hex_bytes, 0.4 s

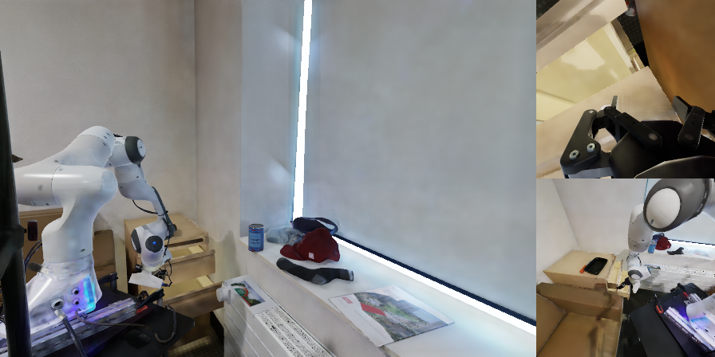R -574 674 1246, -34 76 56, -94 -30 -17, 86. Camera 540, 0 13 99, 100 -2 0

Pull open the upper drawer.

8CF7BC7547F482C81A000
